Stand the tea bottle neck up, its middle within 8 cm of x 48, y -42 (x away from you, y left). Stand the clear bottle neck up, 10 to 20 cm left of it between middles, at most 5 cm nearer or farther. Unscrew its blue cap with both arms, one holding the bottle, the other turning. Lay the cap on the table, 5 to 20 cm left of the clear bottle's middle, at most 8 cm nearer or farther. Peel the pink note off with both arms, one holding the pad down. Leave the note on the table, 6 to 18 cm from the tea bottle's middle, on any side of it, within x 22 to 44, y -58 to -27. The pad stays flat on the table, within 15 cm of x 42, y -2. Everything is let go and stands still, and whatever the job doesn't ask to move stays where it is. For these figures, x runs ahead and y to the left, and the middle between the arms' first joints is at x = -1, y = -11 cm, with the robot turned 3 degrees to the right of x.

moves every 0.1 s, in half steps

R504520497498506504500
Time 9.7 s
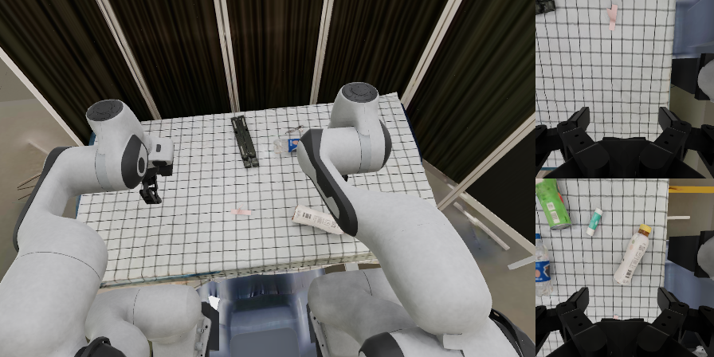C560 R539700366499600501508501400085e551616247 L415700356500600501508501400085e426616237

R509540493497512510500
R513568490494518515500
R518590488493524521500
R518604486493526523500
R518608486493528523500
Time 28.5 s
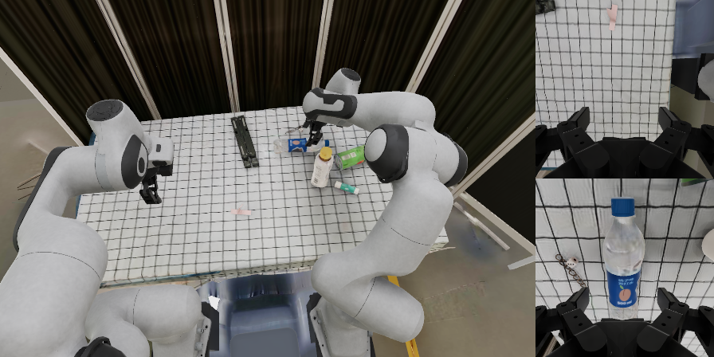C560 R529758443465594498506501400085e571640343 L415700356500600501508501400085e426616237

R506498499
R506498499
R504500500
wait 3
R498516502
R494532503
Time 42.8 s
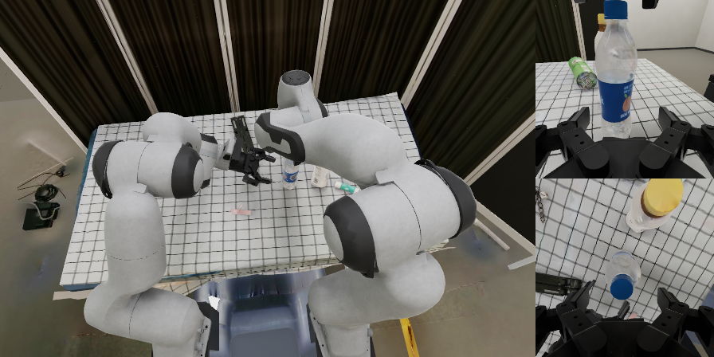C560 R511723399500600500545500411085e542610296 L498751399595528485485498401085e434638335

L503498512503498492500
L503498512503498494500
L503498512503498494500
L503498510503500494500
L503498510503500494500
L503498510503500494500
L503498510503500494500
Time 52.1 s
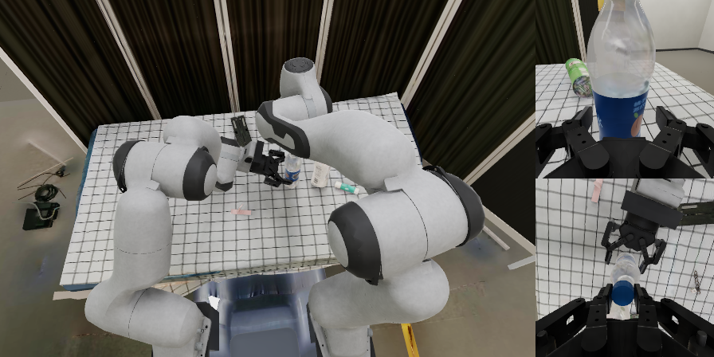C560 R513715401501600500479501598027e544609293 L516756401595527487486499401081e440643337

L496488498500502496507
R480502498500506500490 L478480501
R460502495500512500490 L459474503
R434502494500522500490 L435464506
R416502494500528500490 L417452504498500496500
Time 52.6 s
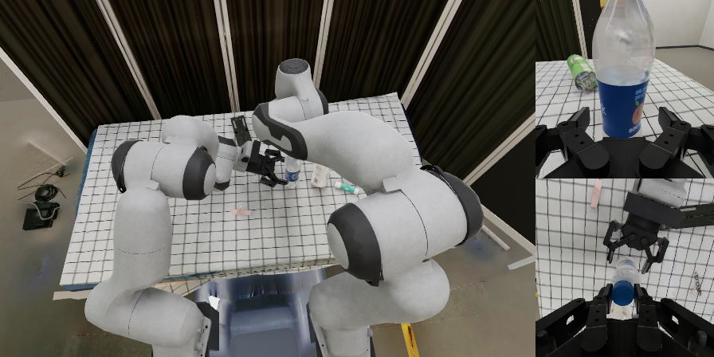C560 R509715400501600500483501599027e543609294 L512757402595529487487499401085e439643337

R402504498500532502490 L404442496494496497500
R397508502500534502490 L399438484490494501500
R400524508500538502490 L401440466483488508500
R404538511500540502490 L407444450476484513500
R418562514500538502490 L412448443474482517500
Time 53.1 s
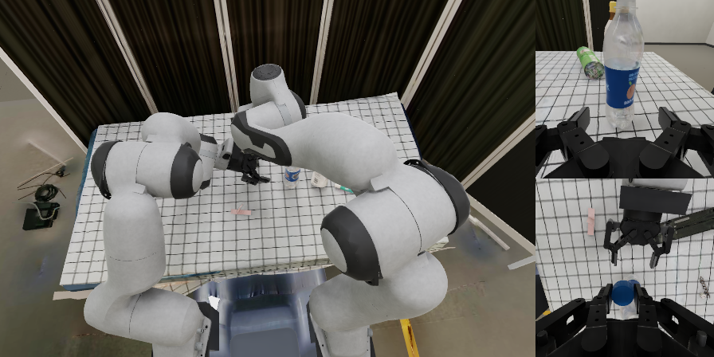C560 R493716396501600499502501600027e540610296 L494753401593535491493493400085e433636333

R429578520500536502490 L413452439472480519500
R449594524502532502490 L413454437471478521500
R463600526502528502490 L411456437471476521500
R475604523502524502490 L411458437471476523500
R481606520504524502490 L411458437471476523500
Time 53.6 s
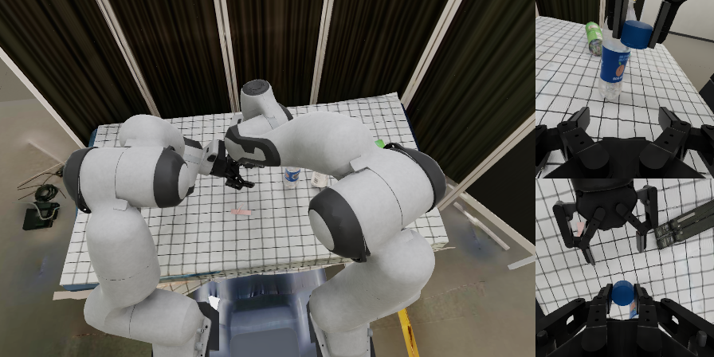C560 R487731397501600498517502599027e537613305 L478750394587548497508479403085e430626322

R484606516504522502490 L413460437471476523500
R484606514504522502490 L415462437471476523500
R484604512504522502490 L417466436469474524500
R484604512504522502490 L419468436467472526500
R484606514504522502490 L429474437466470528500
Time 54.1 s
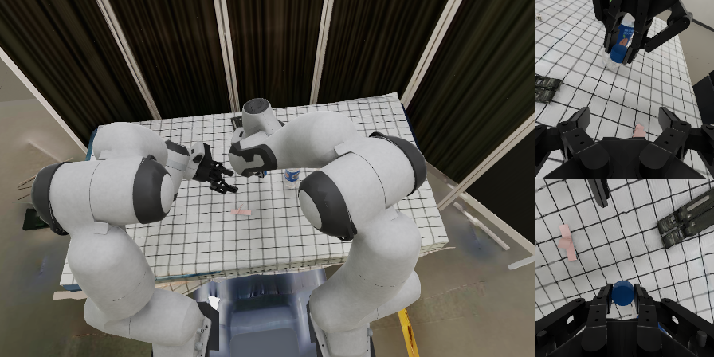C560 R487748397502600498527502596027e533617315 L462748386577563500527466410085e426618310

R486606514504522502490 L437476440466468528500
R486608514504522502490 L452484444466468528496
R488608515504522502490 L464490447464468530500
R486606514505518505490 L479498453464468530494
R486602514505514505490 L491502459464468532500
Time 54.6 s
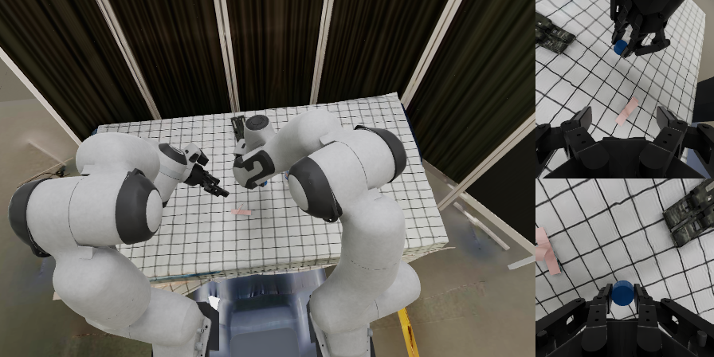C560 R487765397502600498535501594027e530623325 L453749380563578499551458425079e425613301

R486590516503512504490 L499508462464468532495
R486580516504510502490 L504510464466468532500
R486554518504508502490 L504514466466468532494
R483534520506508503490 L504514466466468532500
R481520520505508505490 L502514468466468530494
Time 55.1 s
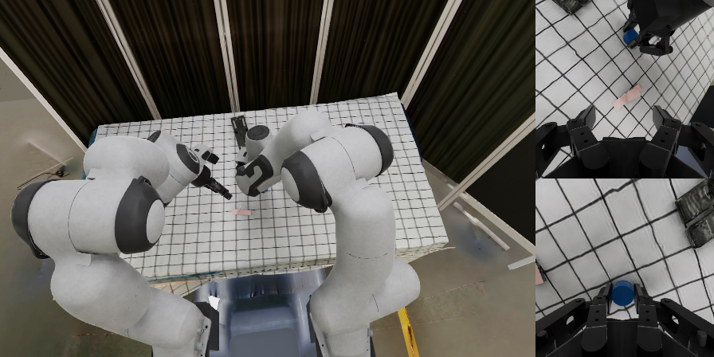C560 R487775396502600497536502593027e527628331 L453752376546589492572458444071e427613298

R483512520505508505490 L500514470468468530500
R483512520505506505520 L499512474473474525500
R486514518503506504520 L499512478478478519500
R486514516503506504520 L498508484484486512500
R486514516503506504512 L497508488489490509500
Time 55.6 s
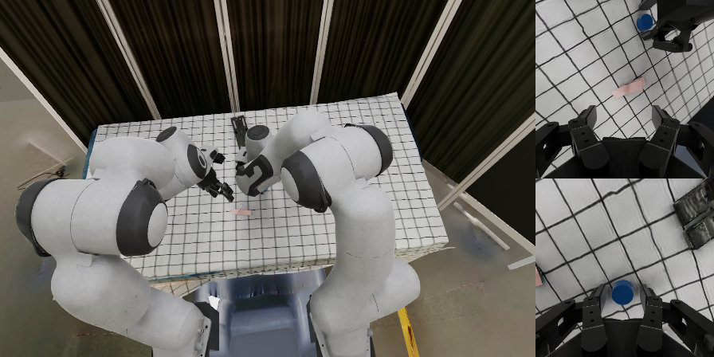C560 R487775397502600498536501593045e527628331 L453753374535593486582462458069e428613298

R486496516503506504500 L497506490491494505500
R486476516503506504500 L499506492494494503500
R486450502503508508500 L499504492494496503500
R486426486503508512500 L499504492494496503500
R488432480501508512500 L499504492494496503500
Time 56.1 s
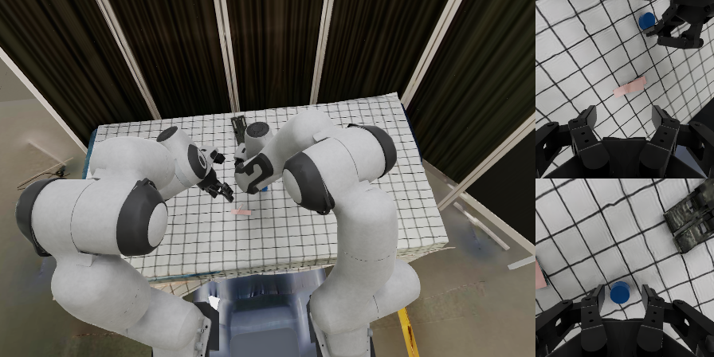C560 R485770398500600500537500593047e528626328 L452753373535593486583463459069e428613298

R494440453500506518500 L501504492494496501500
R496454433499506522500 L501504492494496501500
R497468421501504526494 L501504492494496501500
R497474421503506529494 L501504492494496501500
R498478429505506527488 L511504493494496501500
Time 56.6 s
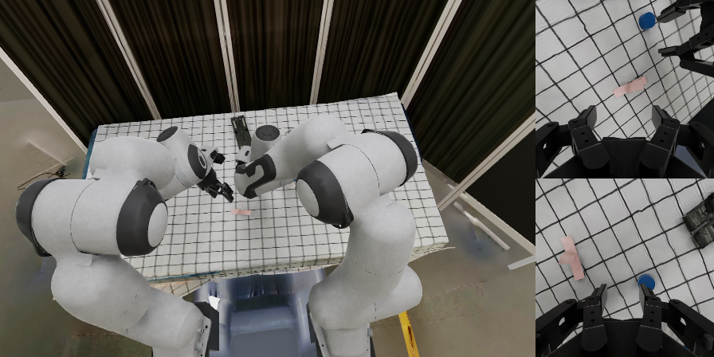C560 R484763387487599498538506592040e533619320 L452753373535593486583463459069e428613298

R501478438505506525491 L523504495494496501500
R502480448507504523486 L531504498496496502500
R503482456508504521491 L534502500
R505484462508506517486 L532502502
R504486468506506515492 L530502502
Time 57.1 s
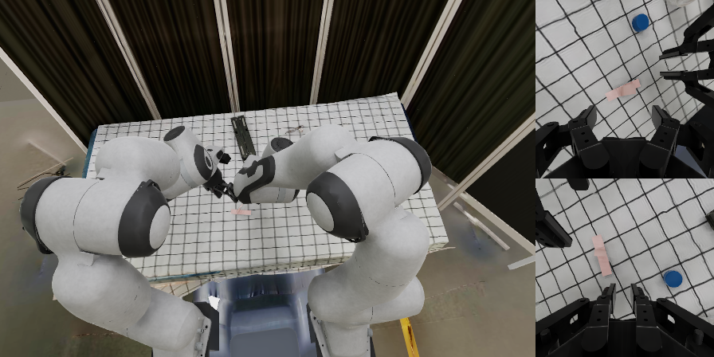C560 R483761376475597499537511592018e536615313 L457753373534593485583463459069e429613299

R504490482507506509495 L520504502
R504490486507504509494 L518504502
R503492490507506507494 L516504502
R503492492505506507500 L516504502
R503492492505506507495 L518502502
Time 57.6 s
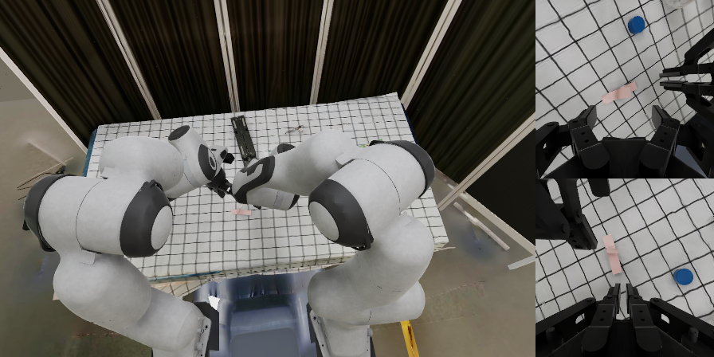C560 R483760372470595499537512592008e537614310 L460753373533593485584463459069e430613299

R503492492505506507495 L520502502
R505492495505506507500 L516502502496496500500
R505494495505506505500 L512504501496496500500
R505494495505506505500 L508504501496494498500
R504494497505506505500 L506504499496494498500
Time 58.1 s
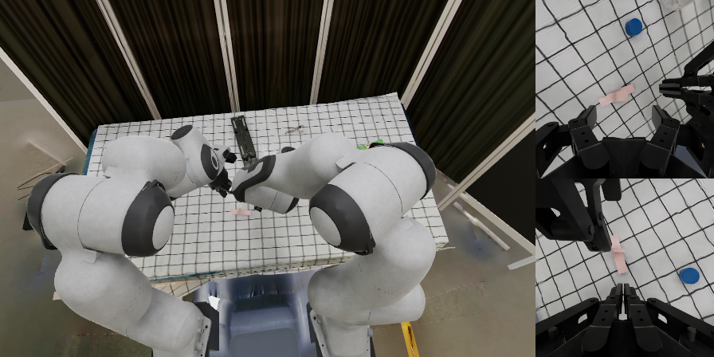C560 R482760369467594500537513592004e536613308 L461754374533593485584463459069e431613300

R504494500506504503490 L506502499498494498500
R505494505506504501496 L504502498
R505496507506506501496 L504502498
R503496508504506500500 L504502498
R503496508504506500500 L504502498
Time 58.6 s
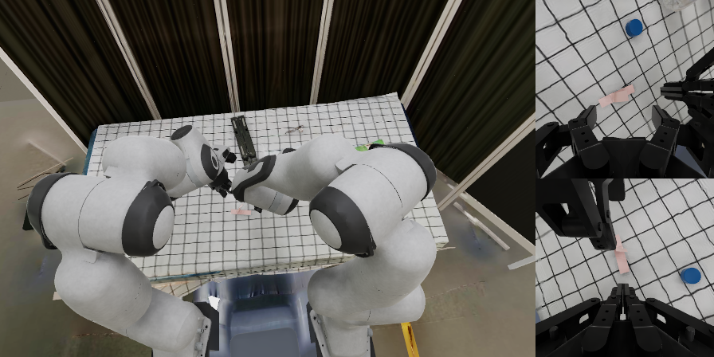C560 R482759369466594500536513592001e536613307 L461754374533593485584463459069e431613300

R503496508504506500500 L504502497
R505496509504506500499 L504502497
R505496509504506500499 L504502497
R503496508504506500499 L504502497
R503496508504506500499 L504502497
R503496508504506500499 L504502497
R503496508504506500499
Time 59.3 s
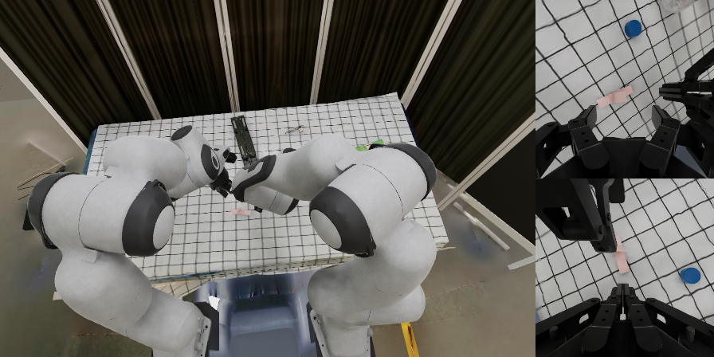C560 R482759369466594500537513592001e536613307 L462754374534593485584463461069e431613300

R503496508504506500499
R503498506504506500499
hold
L496498500
L496498500
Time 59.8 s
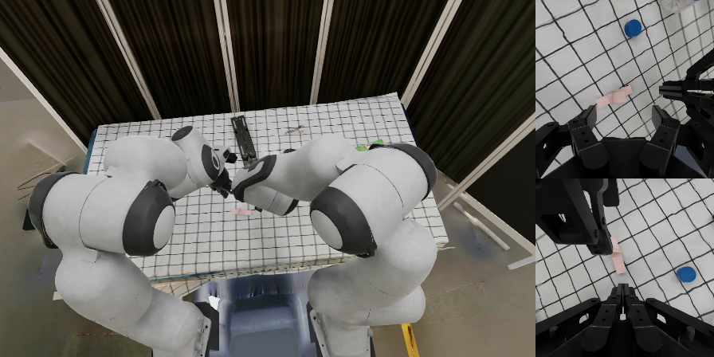C560 R483759370466594502539512591001e537613307 L462754374534593485584462461069e431613300

hold
hold
hold
L498520498500502500500
L500540498500504500500
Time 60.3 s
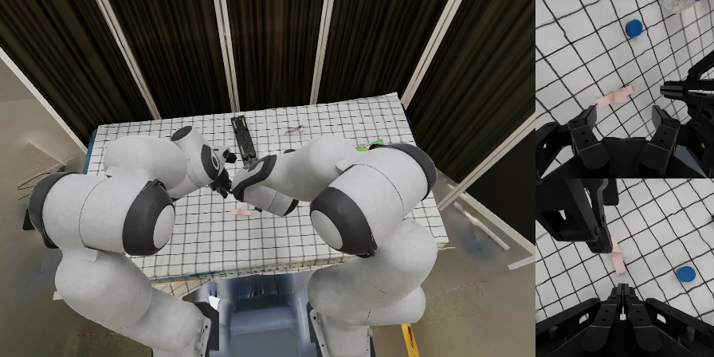C560 R483759370466594503539511591001e537613307 L462755374534593485585462462069e431614301

L507566495
L511580493500506500500
L509570495500508500500
L508564497500508500500
L510552503500506498500
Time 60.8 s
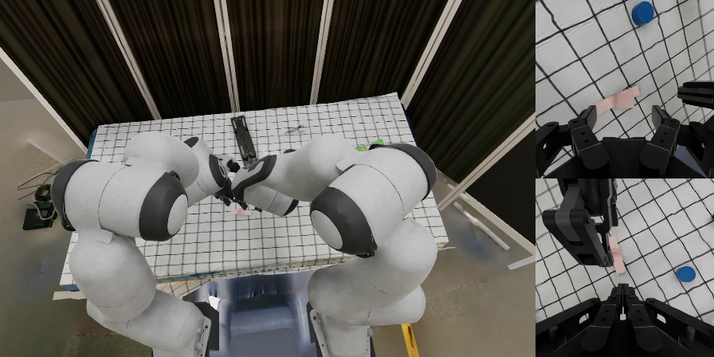C560 R483759370466594503539511591001e537613307 L464766371533593483585463462069e434617308

L509538509502506498500
L506524513502506498500
L504514515502506498500
L498506518501504492482
L492504519499504488482
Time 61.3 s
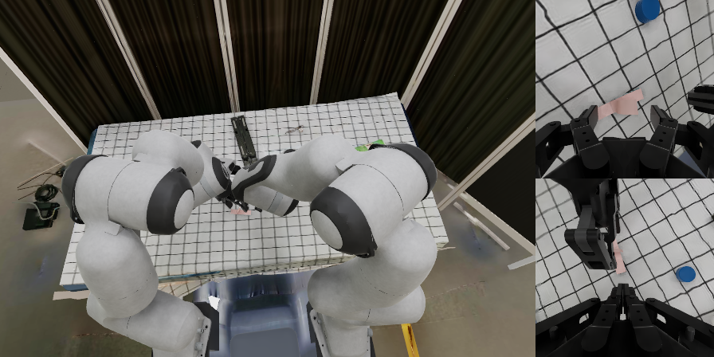C560 R483759370466594503539511591001e537613307 L464770371534593483585462462061e436619312

L486504518496504483468
L484504516494506481478
L486504516492506481469
L488504517492506481479
L494502515494506483483
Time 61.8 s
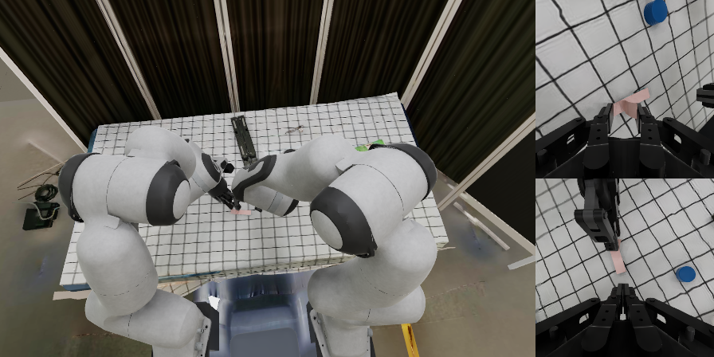C560 R483759370466594503539511591001e537613307 L460770373541589480582455464023e433621315

L494502515496506483472
L494502515494506483482
L497500512496506485483
L499500512497506488492
L501500510499506492500
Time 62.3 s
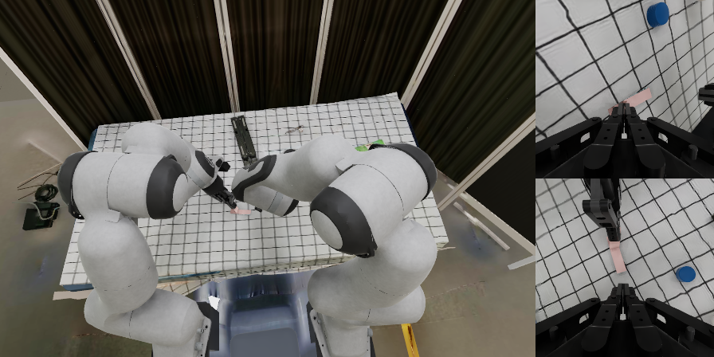C560 R483759370466594503539511591001e537613307 L459771374546586478579449465001e432622317

L503498508501506492500
L503498506501506494500
L503498506501506494499
L503498506501506494499
L503498506501506494499
L503498506501506494499
L503498506501506494499
L503498506501506494499
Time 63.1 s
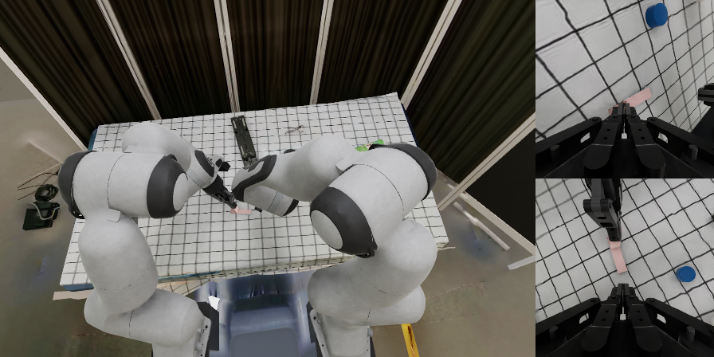C560 R483759370466594503539511591001e537613307 L459771374547586478578448464001e431622318

L501498506499504494499
L500500504
hold
hold
hold
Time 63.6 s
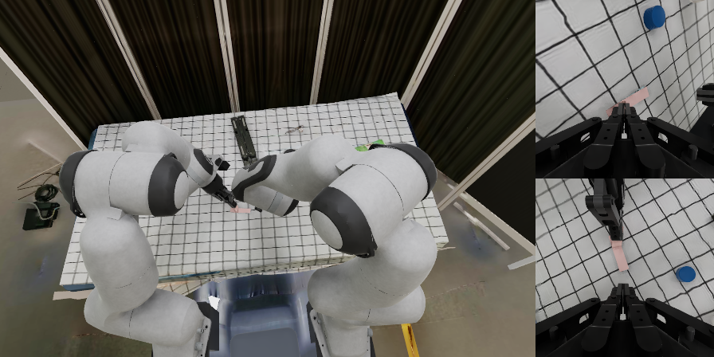C560 R483759370466594503539511591001e536613308 L459771375548585477576447464001e431623319

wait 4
R486512502
R469522506
R450538510
R430554514
R425568517
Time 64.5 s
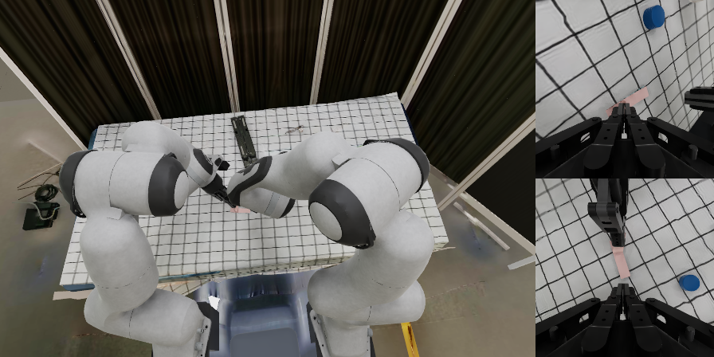C560 R478762370467594504538509592001e536615313 L459771375548584477576446464001e431623319

R429578520
R449578518496502502499
R468572518496504502499
R482566516
R488560515
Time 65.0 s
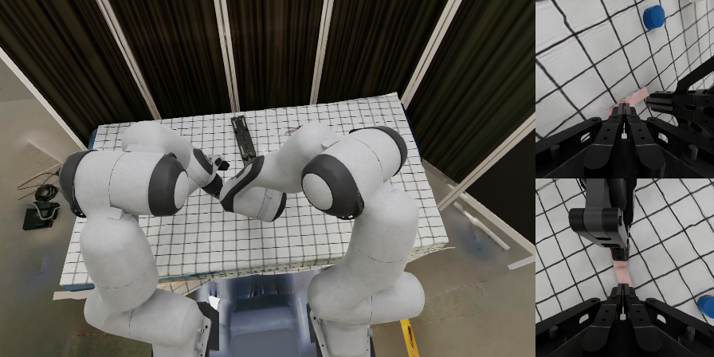C560 R471772371466594503538511592001e534623326 L459771375548584477576446464001e431623319

R490554513
R490552513
R492540513
R492530513
R495528511 L498496502
